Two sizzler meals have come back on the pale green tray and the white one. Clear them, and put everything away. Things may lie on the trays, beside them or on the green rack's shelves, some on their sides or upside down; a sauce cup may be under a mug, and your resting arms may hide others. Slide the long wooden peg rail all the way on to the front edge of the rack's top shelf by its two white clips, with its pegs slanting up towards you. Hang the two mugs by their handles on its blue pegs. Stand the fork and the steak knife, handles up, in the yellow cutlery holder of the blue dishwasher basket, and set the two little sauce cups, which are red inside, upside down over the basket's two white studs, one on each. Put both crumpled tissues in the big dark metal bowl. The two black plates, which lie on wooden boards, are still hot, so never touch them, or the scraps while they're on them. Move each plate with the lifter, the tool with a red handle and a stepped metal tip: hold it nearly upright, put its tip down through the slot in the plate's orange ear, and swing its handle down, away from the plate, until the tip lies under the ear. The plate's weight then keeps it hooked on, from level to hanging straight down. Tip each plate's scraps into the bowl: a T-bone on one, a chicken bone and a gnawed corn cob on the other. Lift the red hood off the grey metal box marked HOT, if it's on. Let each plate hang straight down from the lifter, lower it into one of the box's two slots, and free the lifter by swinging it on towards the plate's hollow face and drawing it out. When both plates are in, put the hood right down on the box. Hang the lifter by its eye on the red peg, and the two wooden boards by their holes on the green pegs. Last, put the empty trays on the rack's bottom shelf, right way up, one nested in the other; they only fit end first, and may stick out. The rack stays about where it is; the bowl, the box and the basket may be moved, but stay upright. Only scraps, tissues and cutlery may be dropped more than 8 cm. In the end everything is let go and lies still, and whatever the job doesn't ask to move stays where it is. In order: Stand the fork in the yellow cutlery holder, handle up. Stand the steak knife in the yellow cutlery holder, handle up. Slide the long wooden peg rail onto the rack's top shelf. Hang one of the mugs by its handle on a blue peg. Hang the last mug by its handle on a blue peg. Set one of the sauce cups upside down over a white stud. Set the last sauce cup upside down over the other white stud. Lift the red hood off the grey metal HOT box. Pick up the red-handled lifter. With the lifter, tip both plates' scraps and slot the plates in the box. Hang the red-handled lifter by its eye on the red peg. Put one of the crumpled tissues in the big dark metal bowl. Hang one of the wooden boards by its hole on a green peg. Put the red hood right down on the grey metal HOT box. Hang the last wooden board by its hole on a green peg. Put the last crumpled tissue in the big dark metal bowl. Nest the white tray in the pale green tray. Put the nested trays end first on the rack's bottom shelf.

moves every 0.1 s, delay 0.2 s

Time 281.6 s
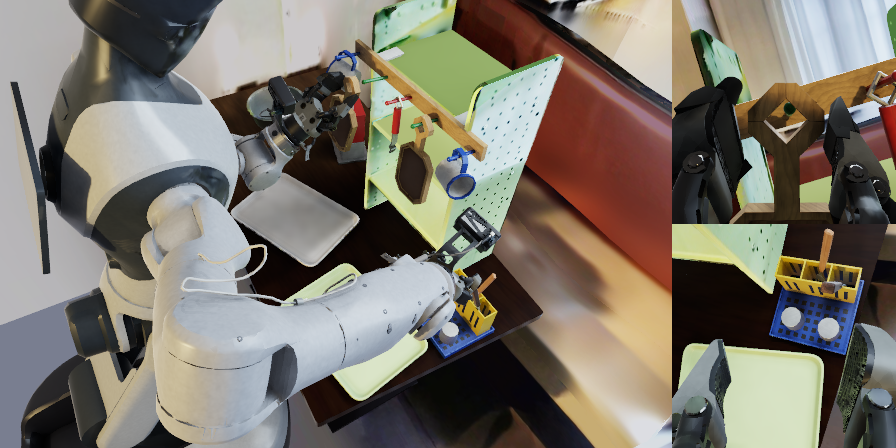C550 R556687385545564563567522429065e474608302 L510643465576440523547527416044e402702499

hold
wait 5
L503500503500499501490
L506501506499499502490
L510501508e497506486
L512502508e496507482
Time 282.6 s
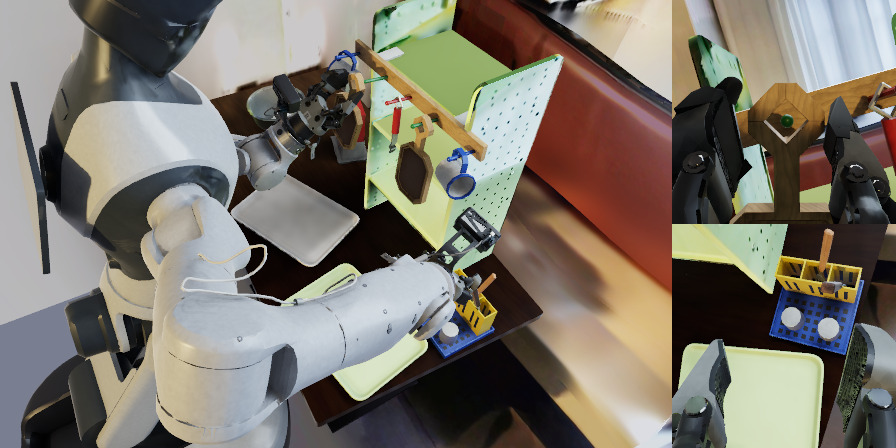C550 R556687385545564563567522429065e474608302 L512642465576440525548527417044e404703496

L512505511
L512504509
L507502505e498504487
L506501504e496506483
L506503506
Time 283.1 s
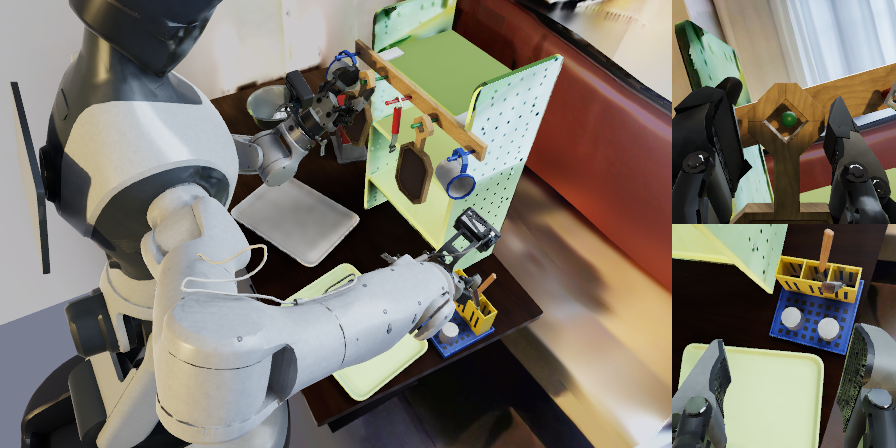C550 R556687385545564563567522429065e474608302 L518642469576440525548527416044e404704492

L506503506
L506501504
L504503503e497504487
L503505502e495505484
L502508503
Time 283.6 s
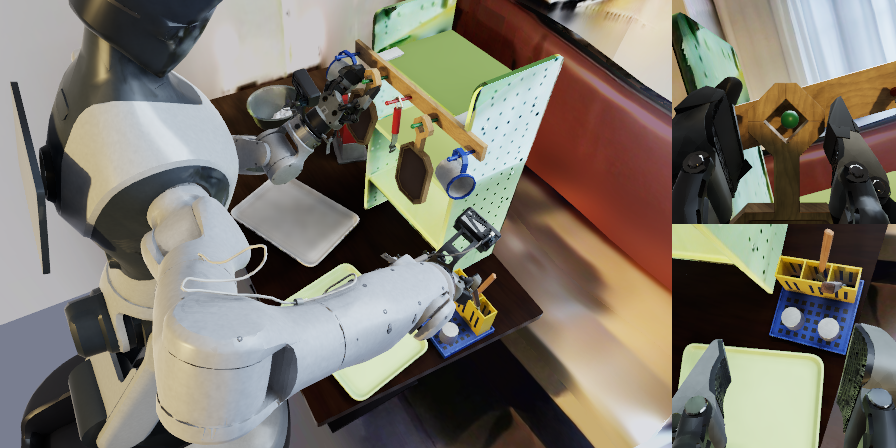C550 R556687385545564563567522429065e474608302 L520643471576440525548527417044e404706488

L501505502
L500502501
hold
hold
L500501500500500500522
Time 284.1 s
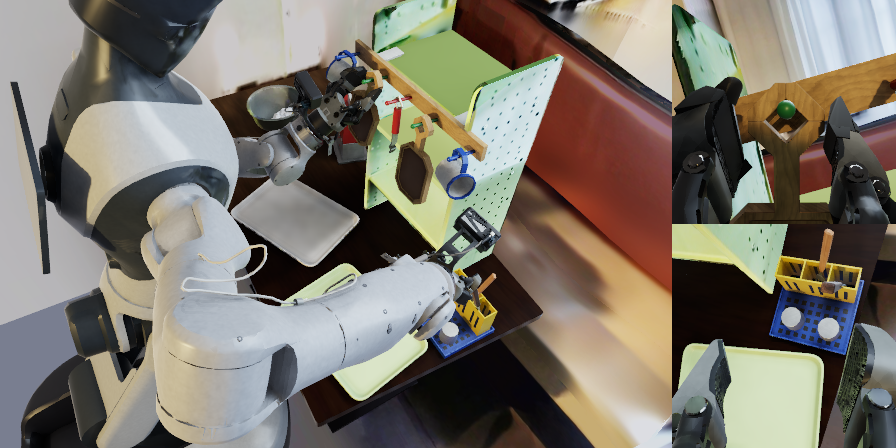C550 R556687385545564563567522429065e474608302 L521644471576440525548527417044e403707485

L500501500500500500522
L500500500500500500519
hold
hold
hold
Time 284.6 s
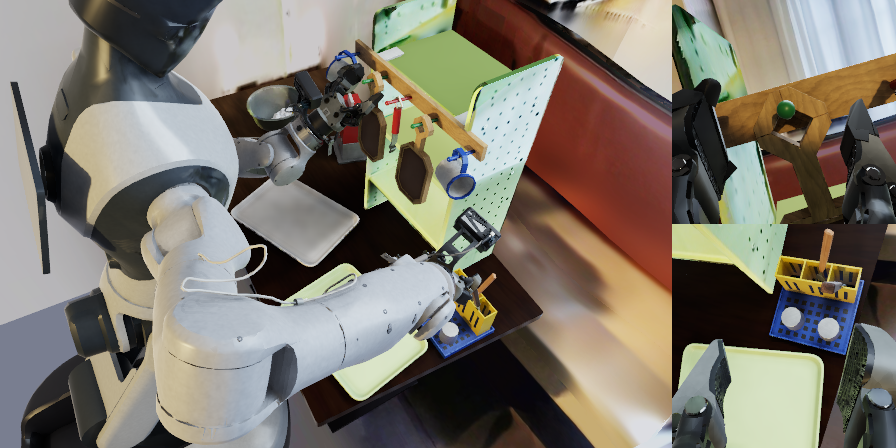C550 R556687385545564563567522429065e474608302 L521644471576440525548527417064e403707485

hold
L493507498
L485513495
L481516492
L481516492e474503486
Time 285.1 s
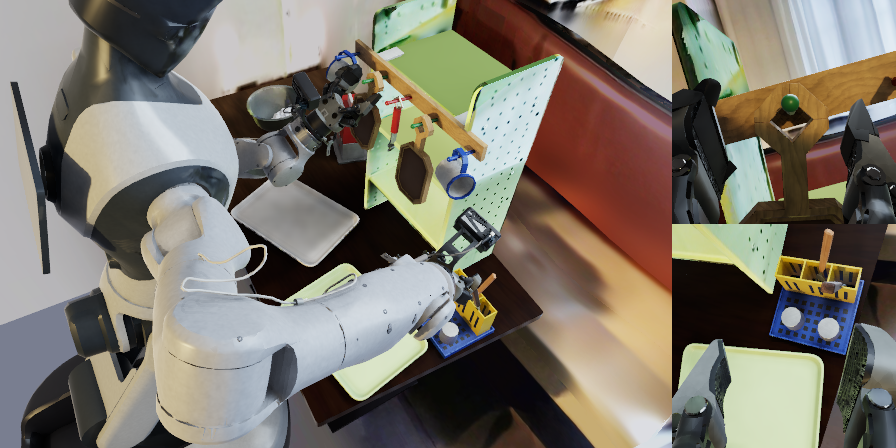C550 R556687385545564563567522429065e474608302 L519646471576440525549526417064e401707485

L484520489501506505500e469500496
L488524489502511509500
L492519490504514510500
L497516490505515510500
L500512491505515509500
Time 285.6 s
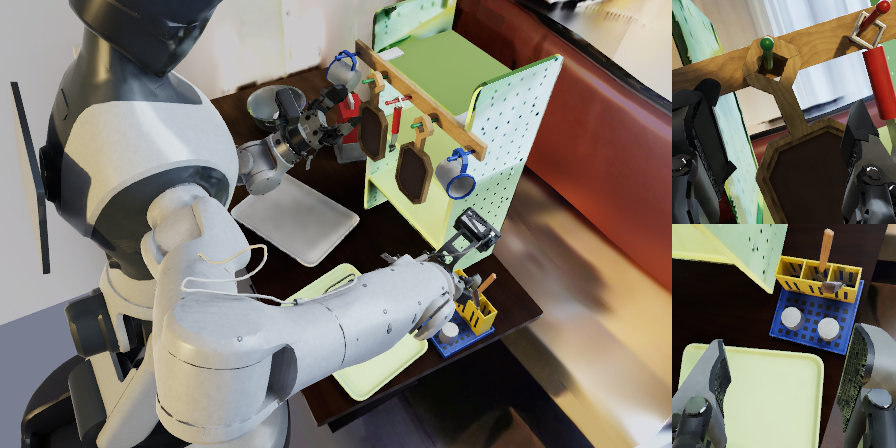C550 R556687385545564563567522429065e474608302 L512655466583446515536532412064e388706487

L502511492506514509500
L502511492507514509500
L501512492507514510500
L501513492507513511500
L501514491508512511500
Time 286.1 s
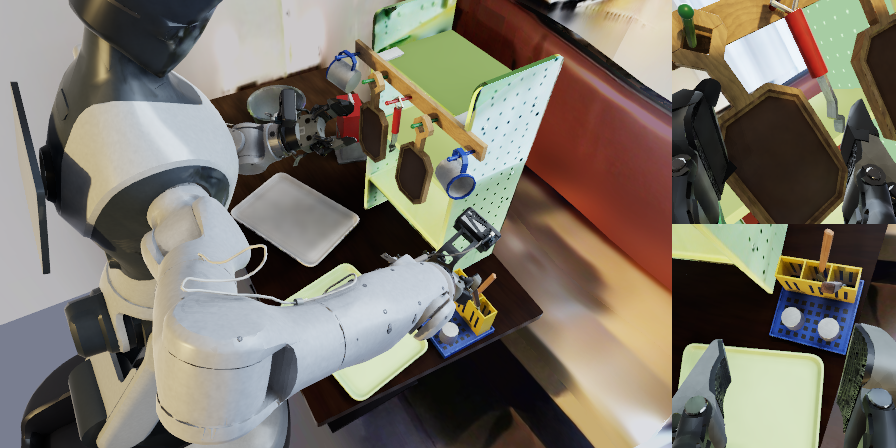C550 R556687385545564563567522429065e474608302 L513663460592463486504544411064e383700501

L500517490508511511500
L499518490508510512500
L498521488508509513500
L497521488508508514500
L496524486508507515500e511489515
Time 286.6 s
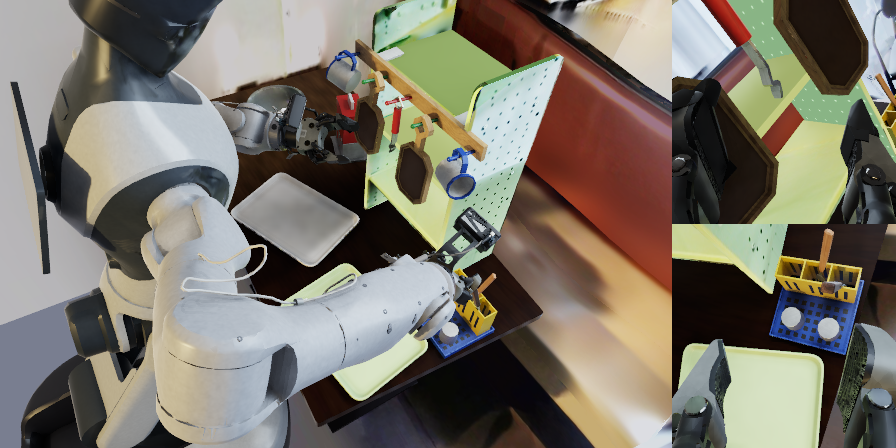C550 R556687385545564563567522429065e474608302 L513673454592488463474553419064e384693512

L495525485508507515500e513490514
L494527483508507515500
L494527484507505515500
L493528483506504516500
L492529482505504517500
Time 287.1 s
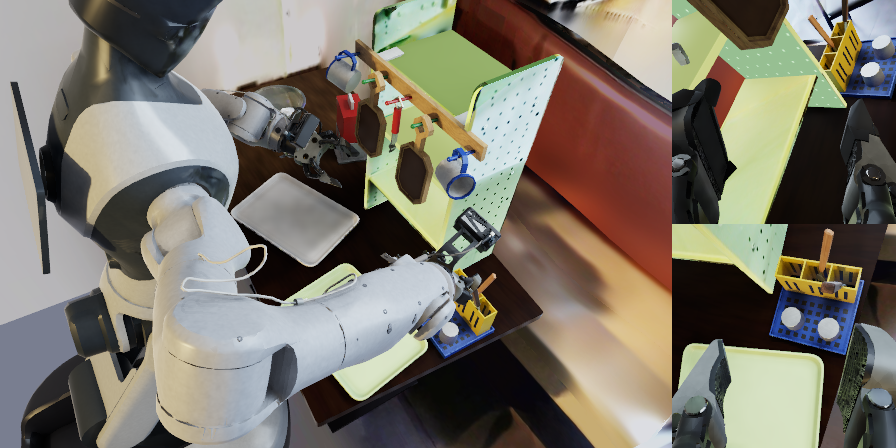C550 R556687385545564563567522429065e474608302 L511688447586520453450553432064e390690517

L491529481504503517500
L491530482504503517500
L495517488502502510500e516500499
L495517489502501510500e517500499
L492527486504502515500
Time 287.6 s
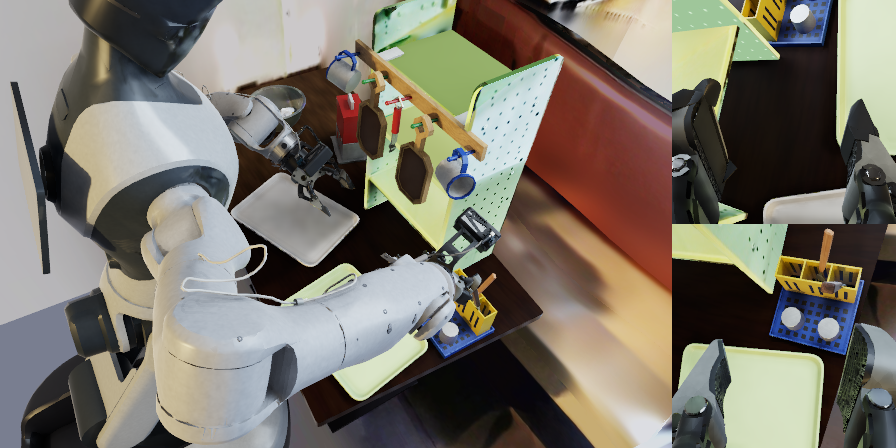C550 R556687385545564563567522429065e474608302 L506703439573548451432541439064e398692515

L494519488502502510500
L494518488502502510500
L491527485504502515500
L494518486502502510500
L494518486502502510500
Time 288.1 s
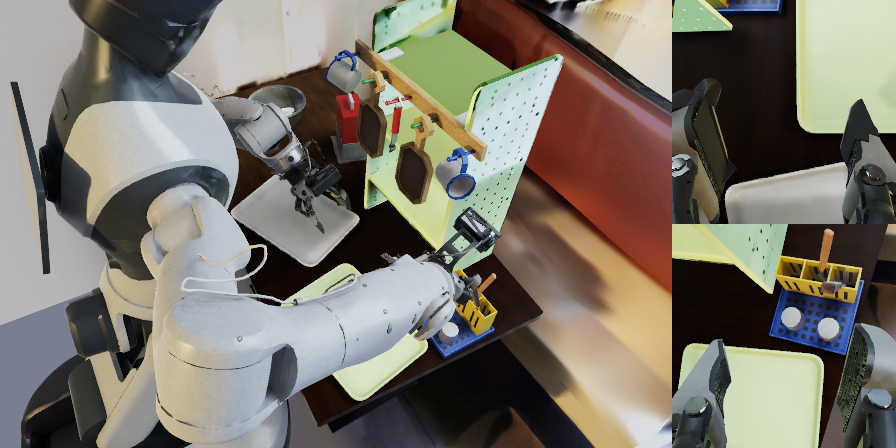C550 R556687385545564563567522429065e474608302 L503714434559565453424528442064e406693512

L490527484504502515500
L492519486503502511500e519498494
L492518486503502510500e520496495
L490525484505502513500
L491520485504501510500
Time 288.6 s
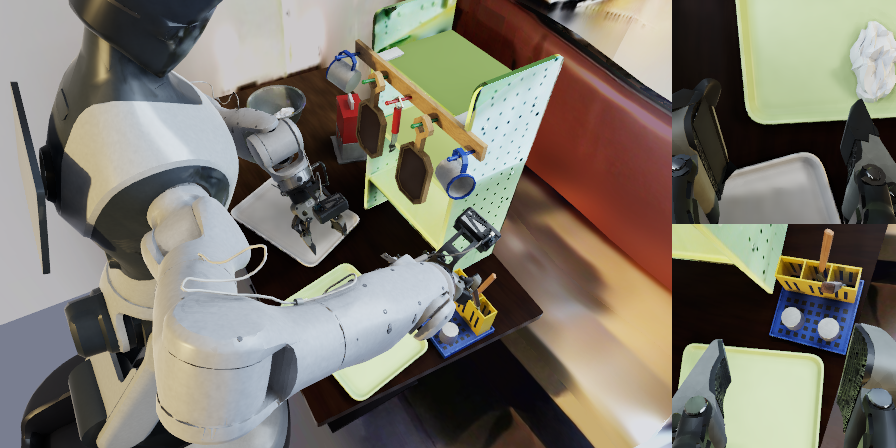C550 R556687385545564563567522429065e474608302 L498725427543579455418514445064e415695507

L490518484505500510500
L487523481507500512500e530492489
L489518481505501510500e529487495
L489517484509500508500
L487518482512498508500
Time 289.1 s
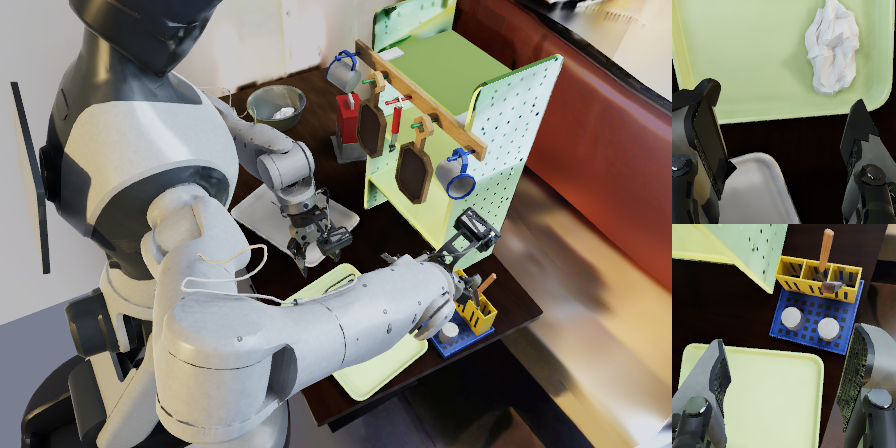C550 R556687385545564563567522429065e474608302 L493736419525590463416501446064e426694500

L487515480509500506500e527489484
L493515486506500503500e524484494
L498516494505500502500
L497515494503500502500
L497512494503500502500e514489497
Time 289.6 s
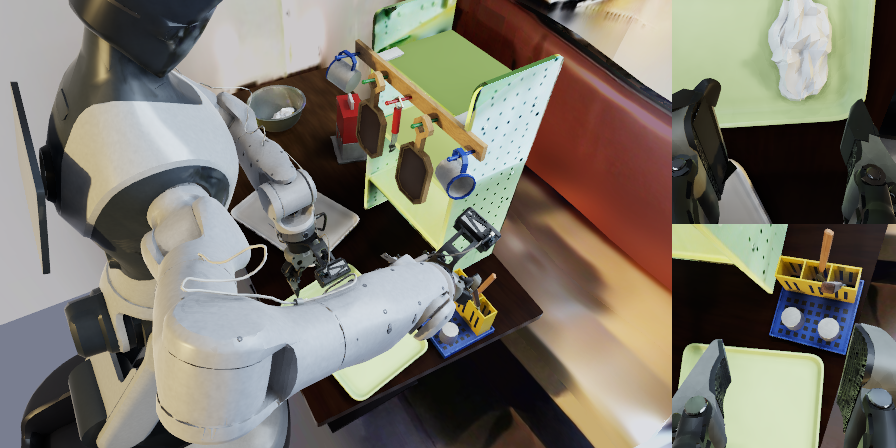C550 R556687385545564563567522429065e474608302 L488744412516596477417500444064e438689494

L497510494e517485499
L501507498503500500500
L499507499
L498506497
L498506497501500501500e512488499
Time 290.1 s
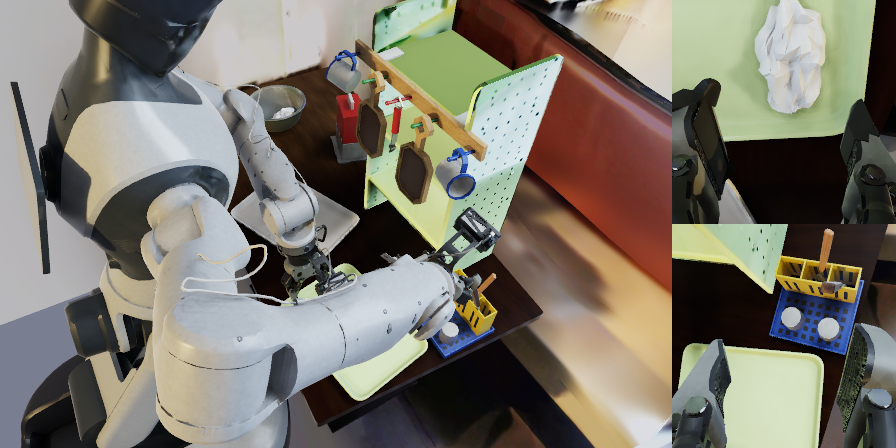C550 R556687385545564563567522429065e474608302 L487749410513597481418500443064e443685492

L498506496e516484498
L501504500503501500500
L500503500
hold
hold
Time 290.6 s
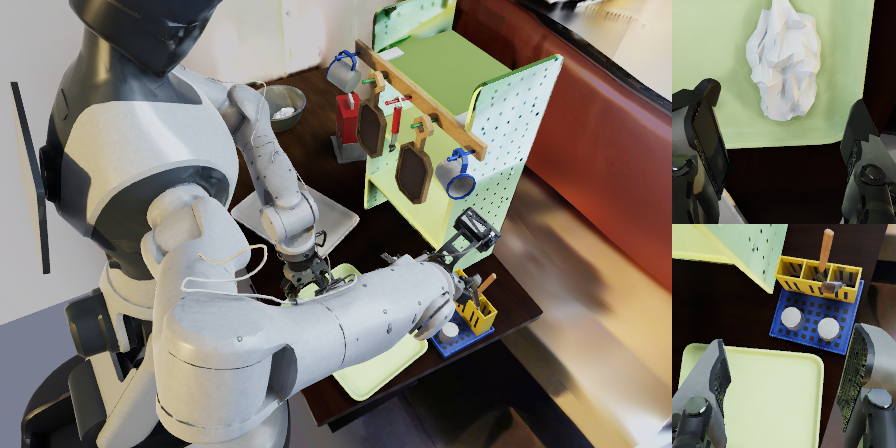C550 R556687385545564563567522429065e474608302 L487752409512598483418500443064e447682491

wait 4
L502513499500497500500
L504525498499495500500
L501520499500497500500
L500515498e504497496
L501515496e506496494
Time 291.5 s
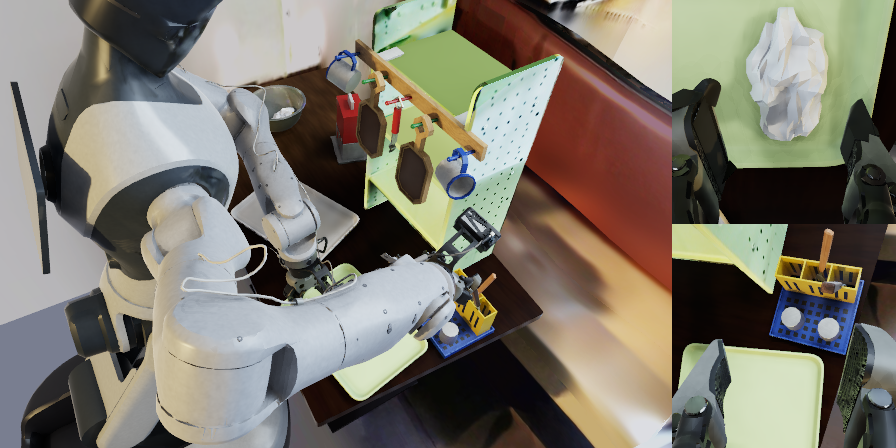C550 R556687385545564563567522429065e474608302 L488758408513598483420500440064e446683489

L502513500
L501508500
L500504499500500501460
L499502499500500501460
L499500499500500500460
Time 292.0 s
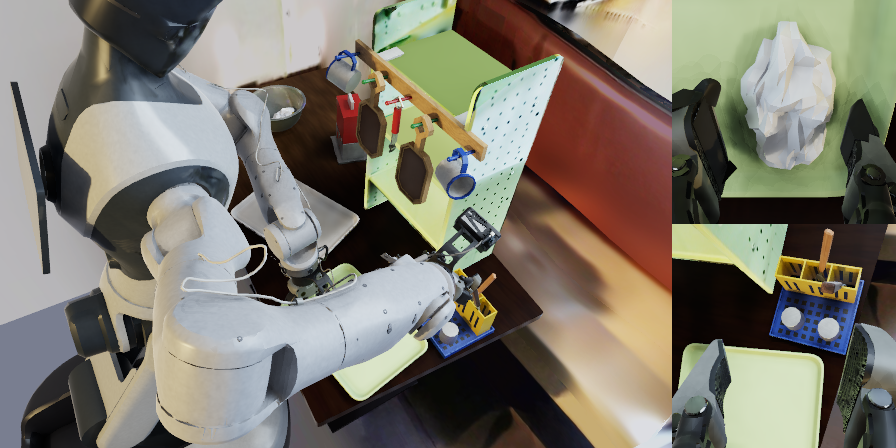C550 R556687385545564563567522429065e474608302 L488763407513598484421501439058e447683487

L499500499500500500467
L500500499499500500469
L500500499499500500469
L500500500500500500469
L500495500
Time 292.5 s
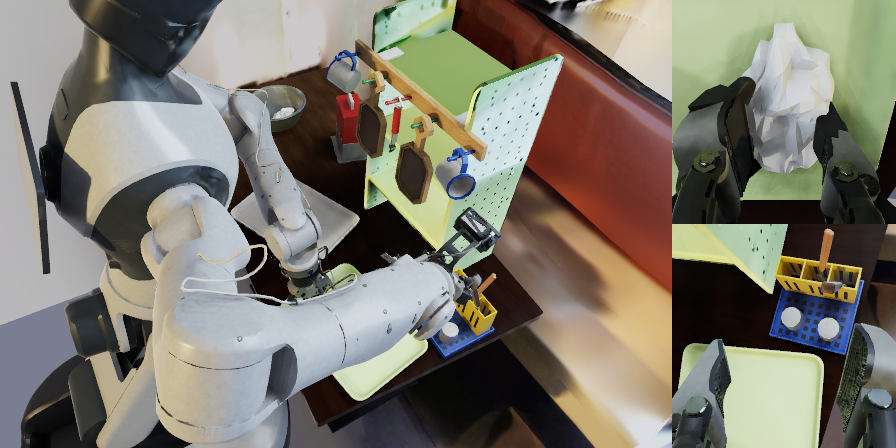C550 R556687385545564563567522429065e474608302 L488763407513598484421500439031e447683487

L500491500
L501482500
L501476501
L502484500e508487505
L501494500e506491503
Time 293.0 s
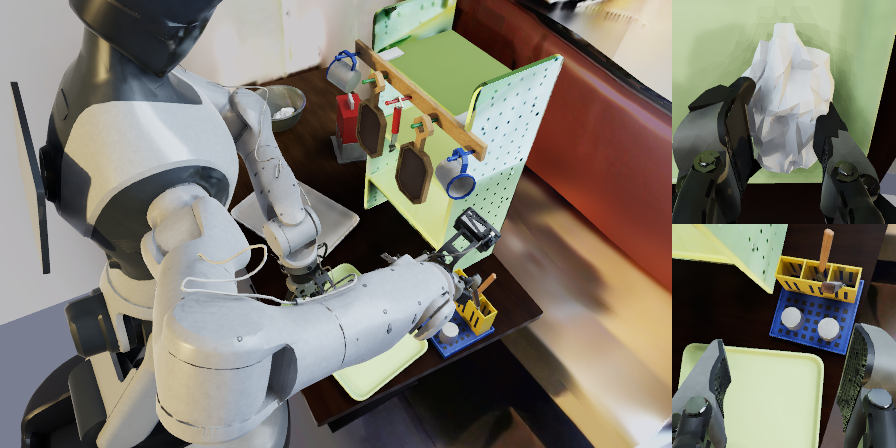C550 R556687385545564563567522429065e474608302 L488759407512598484421500439031e448682487

hold
hold
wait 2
L497488517500495500490
L493476535499489500490
L494481540498488499490
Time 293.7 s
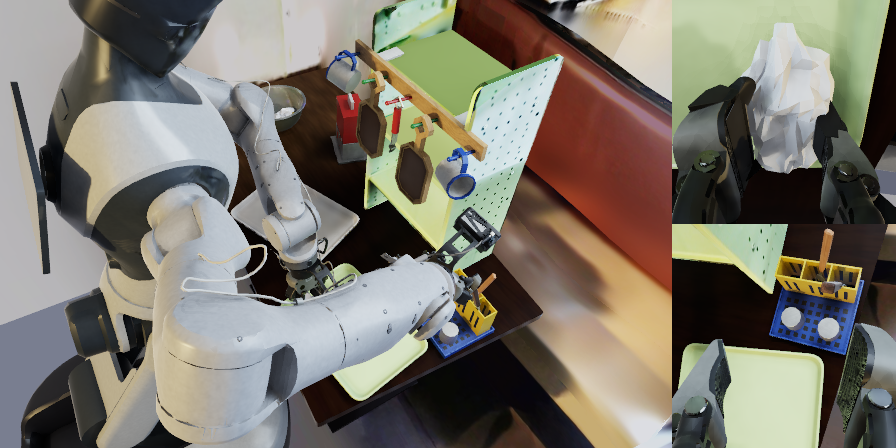C550 R556687385545564563567522429065e474608302 L487755408513598484422500438031e449679490

L494491536498489500490e489486536
L493497535499489500490e489485532
L497498525501493499490
L494500524500493500490
L493500529499491500490
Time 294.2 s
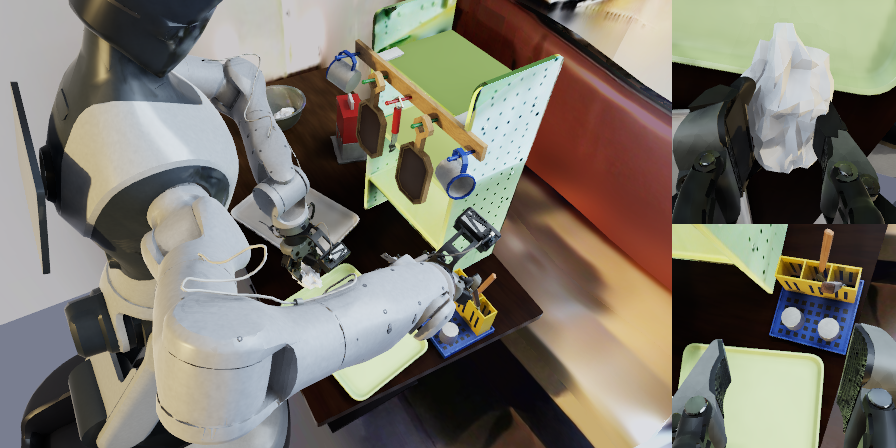C550 R556687385545564563567522429065e474608302 L484749426516597485436499423031e444674507

L493501537499488501490
L495499523499492500490e487493518
L495499522499493500490e487491517
L494499530499491500490
L493500538500488500490
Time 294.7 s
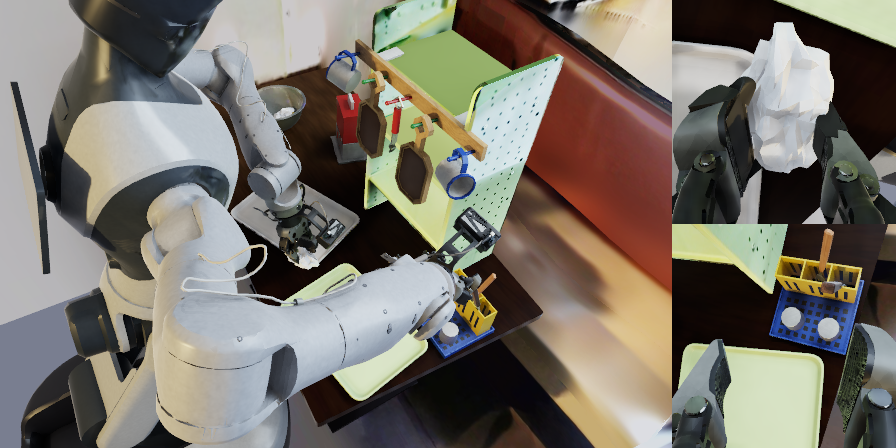C550 R556687385545564563567522429065e474608302 L481749439518597487447498415031e436672516

L495499523500492500490
L495498522499493501490
L495497529499490500490
L494498537500488500490
L495499522500492500490
